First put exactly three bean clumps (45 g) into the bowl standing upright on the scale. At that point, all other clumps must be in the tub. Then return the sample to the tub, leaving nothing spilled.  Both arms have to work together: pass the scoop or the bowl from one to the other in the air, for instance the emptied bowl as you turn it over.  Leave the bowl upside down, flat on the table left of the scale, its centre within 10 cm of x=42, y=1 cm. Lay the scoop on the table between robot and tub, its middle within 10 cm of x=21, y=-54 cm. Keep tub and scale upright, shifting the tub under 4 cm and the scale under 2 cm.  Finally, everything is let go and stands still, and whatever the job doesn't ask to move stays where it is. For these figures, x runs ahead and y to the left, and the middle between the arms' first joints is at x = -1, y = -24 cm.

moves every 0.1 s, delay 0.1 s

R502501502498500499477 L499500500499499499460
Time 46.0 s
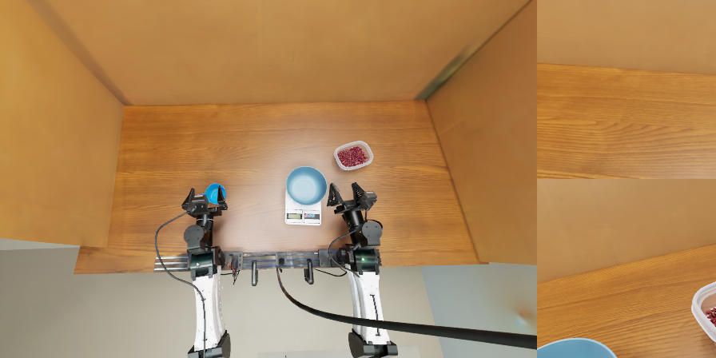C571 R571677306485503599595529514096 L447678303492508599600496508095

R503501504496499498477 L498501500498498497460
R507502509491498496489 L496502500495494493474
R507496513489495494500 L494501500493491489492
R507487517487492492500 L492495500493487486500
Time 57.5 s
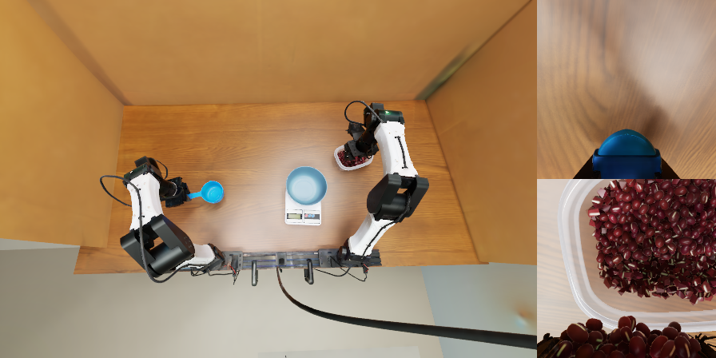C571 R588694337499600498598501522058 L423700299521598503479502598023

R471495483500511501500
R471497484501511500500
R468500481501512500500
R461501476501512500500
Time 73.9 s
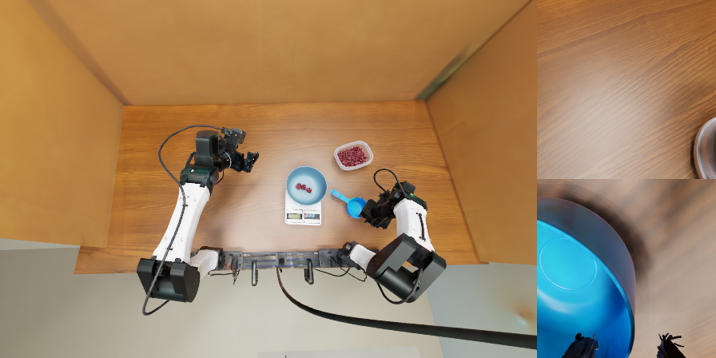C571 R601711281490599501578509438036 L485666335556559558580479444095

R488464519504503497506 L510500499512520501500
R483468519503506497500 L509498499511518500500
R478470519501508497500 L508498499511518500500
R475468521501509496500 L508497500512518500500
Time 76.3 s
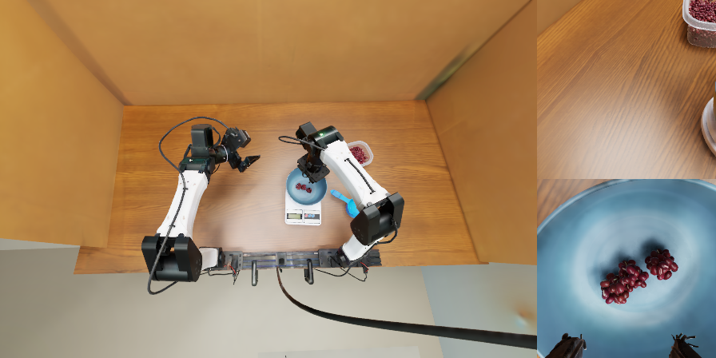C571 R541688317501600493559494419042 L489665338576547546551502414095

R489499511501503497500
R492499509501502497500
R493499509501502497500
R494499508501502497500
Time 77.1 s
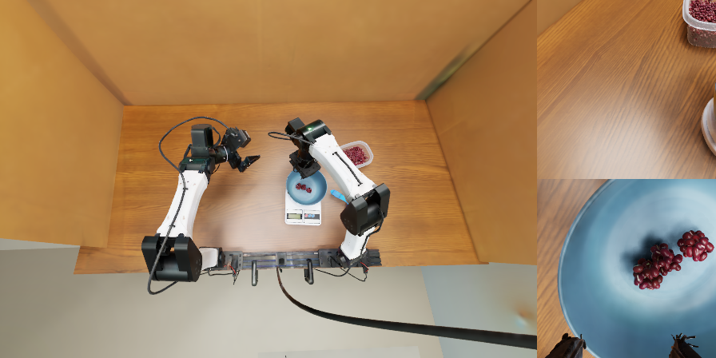C571 R535688320502600492556492417042 L489665338576546546551502414095

R501499504
R501499504
R501499504
R501500504
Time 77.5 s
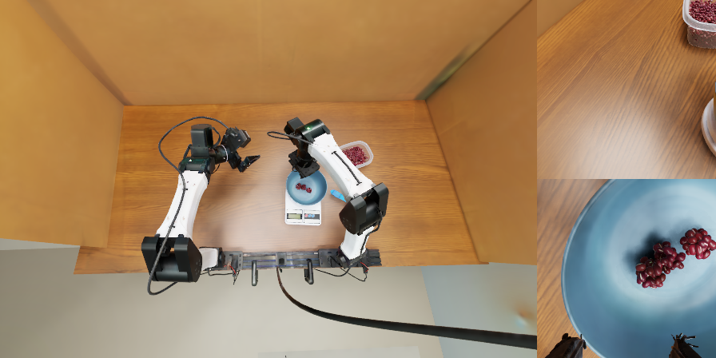C571 R535688320502600492555492417042 L489665337576546546551502414095

R501500503
R501500502
hold
hold
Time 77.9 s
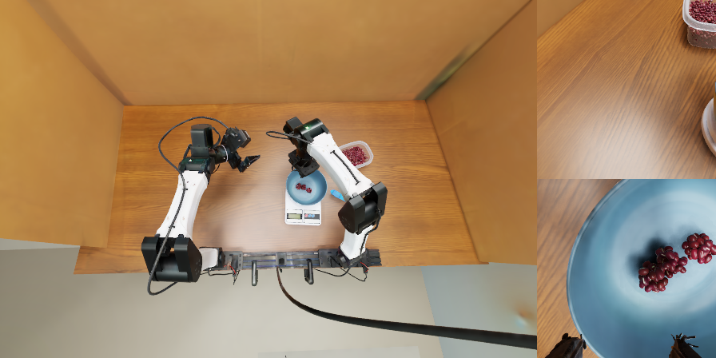C571 R535688321504600493555492417042 L489665337576546546551502414095

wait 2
R498504502
R496507505499500499500
R491515510497500498500
R488521514496500497500
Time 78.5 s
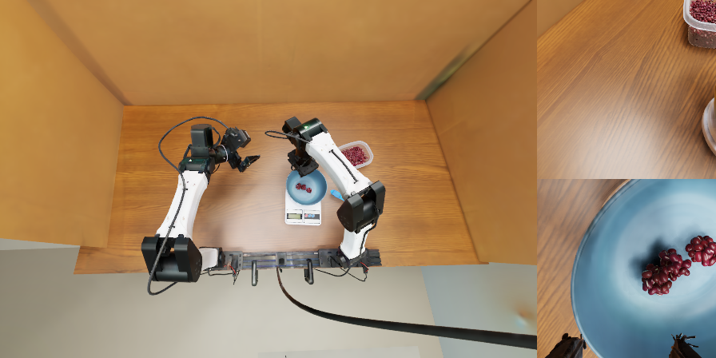C571 R534690323505600492555491417042 L489665338575546546551502414095

R489528513496500497500
R491531511496500497500
R495528507
R497525504
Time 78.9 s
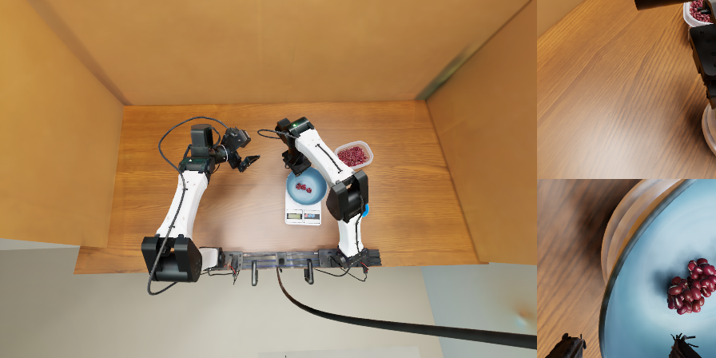C571 R531700326509599486555483418042 L489665338575546546551502414095

R500518500499500500500
R504516494497500498500
R504513494497500498500
R504512494497500498500
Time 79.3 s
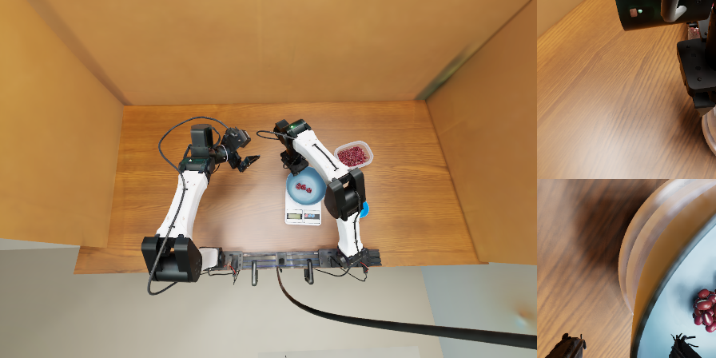C571 R530703327508599488555485418042 L489665338575546546551502414095

R504510494497500499493
R503510495498500499493
R503509495498500499486
R503508495498500499486
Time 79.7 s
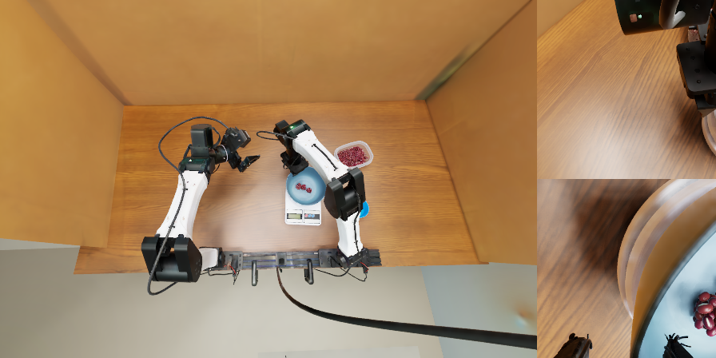C571 R530704327509599487555484418031 L489665338575546546551502414095

R503505496498500499486
R502503498499500500486
R501502499500500500488
R500501499500500500491
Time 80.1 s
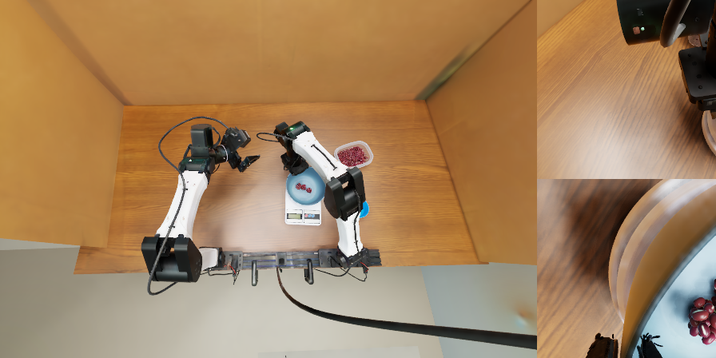C571 R531705326510598485555483418008 L489665338575546546551502414095

R500499500500500500494
hold
hold
hold
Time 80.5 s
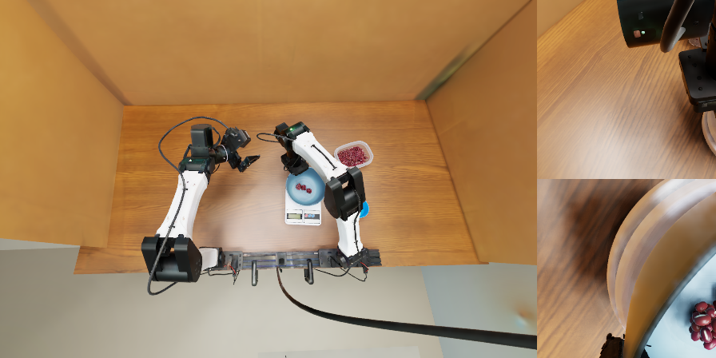C571 R531706326510598486555482418004 L489665338575546546551502414095

R499496500
R499493501501501501497
R498486502503500503497
R498478503505501504497
R497471503506501505497
R497464503508501506497
R497463503508501506497
R497464503507500506497
R498470503506500505497
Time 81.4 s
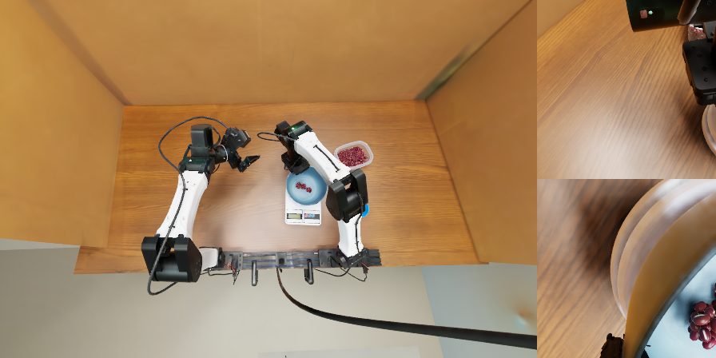C571 R531701326508599489555486418004 L489665338575546546551502414095

R497475504505500505497
R497476504505500504514
R497476504505500504496
R497477504506500505495
